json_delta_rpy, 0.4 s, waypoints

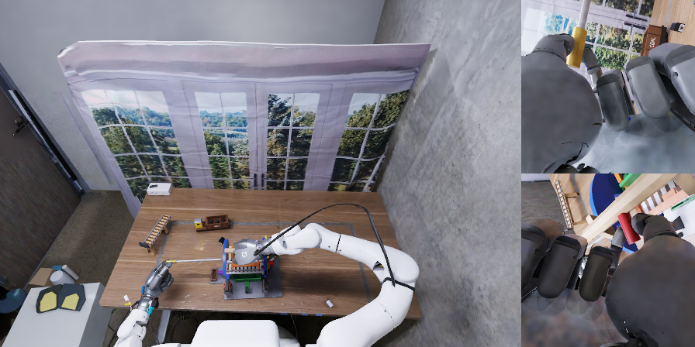R 414 31 276, 61 15 -78, 4 -99 -16, 11, tips -67 -152 223, -66 -169 224, -35 -148 128, -15 -150 123, 1 -156 117. L 421 346 211, 47 -77 43, 75 9 -66, 12, tips -53 160 216, -54 180 218, -27 155 120, -5 155 118, 13 161 109. Camera -129 -55 1312, 70 1 -71, 1 -100 -1

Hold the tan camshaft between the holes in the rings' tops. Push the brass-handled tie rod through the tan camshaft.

{"right": {"position": {"x": -1.6, "y": -1.7, "z": -20.8}, "rotation": {"roll": -0.1, "pitch": -0.6, "yaw": -0.5}, "grip": 0.00, "thumb": {"thumb_x": -0.1, "thumb_y": 0.1, "thumb_z": 0.1}, "index": {"index_x": 0.0, "index_y": 0.1, "index_z": 0.0}, "middle": {"middle_x": 0.0, "middle_y": -0.1, "middle_z": -0.1}}, "left": {"position": {"x": 0.0, "y": 0.0, "z": 0.2}, "grip": 0.00, "thumb": {"thumb_x": -0.1, "thumb_y": -0.2, "thumb_z": 0.1}, "index": {"index_x": 0.3, "index_y": -0.7, "index_z": -0.2}, "middle": {"middle_x": 0.0, "middle_y": -0.1, "middle_z": 0.1}, "little": {"little_x": 0.0, "little_y": 0.1, "little_z": -0.1}}}
